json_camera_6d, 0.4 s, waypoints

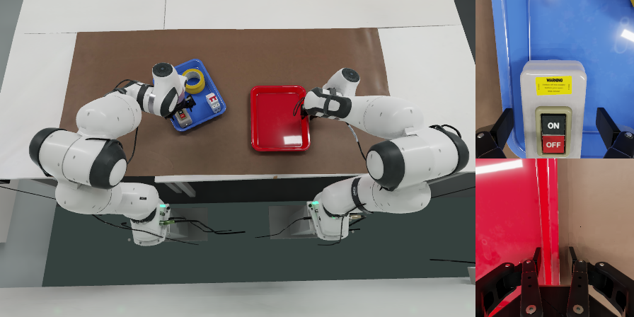R 324 -193 1262, -21 28 94, 98 9 19, 39. L -259 -203 1257, 0 30 95, 88 -46 14, 88. Camera 1181, -1 -30 -96
{"right": {"position": [0.324, -0.193, 1.262], "rotation": [0.028, -0.956, 0.292, 0.977, 0.088, 0.192], "gripper": 0.039}, "left": {"position": [-0.259, -0.203, 1.257], "rotation": [-0.482, -0.836, 0.263, 0.876, -0.460, 0.144], "gripper": 0.088}}

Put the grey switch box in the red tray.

{"right": {"position": [0.324, -0.193, 1.263], "rotation": [0.028, -0.955, 0.294, 0.978, 0.088, 0.191], "gripper": 0.040}, "left": {"position": [-0.259, -0.204, 1.255], "rotation": [-0.481, -0.837, 0.262, 0.877, -0.459, 0.144], "gripper": 0.047}}
